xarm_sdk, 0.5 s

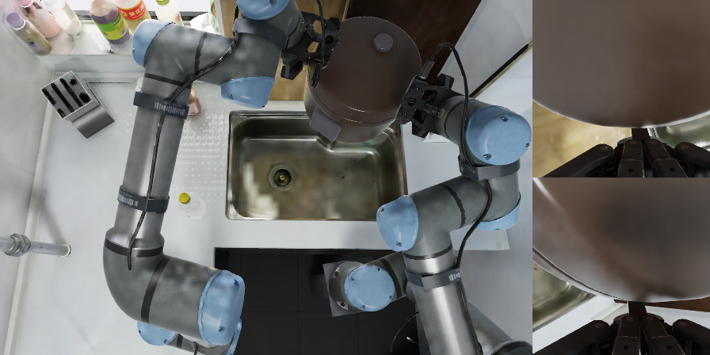R 380 -386 506, 57 -8 -81, 72 -43 55, 0. L 509 -161 508, 17 -33 -93, -85 43 -31, 0. Camera 66 -12 1256, 25 -4 -97, -15 -99 0
right.set_servo_cartesian([379.6, -385.6, 506.4, 146.2, -11.2, 66.4])
right.set_gripper_position(1)
left.set_servo_cartesian([509.5, -160.8, 507.8, -161.8, -11.8, -120.7])
left.set_gripper_position(3)

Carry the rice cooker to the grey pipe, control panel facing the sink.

right.set_servo_cartesian([404.2, -357.7, 511.6, 145.7, -11.8, 70.6])
right.set_gripper_position(3)
left.set_servo_cartesian([511.8, -132.8, 516.5, -161.2, -12.3, -117.4])
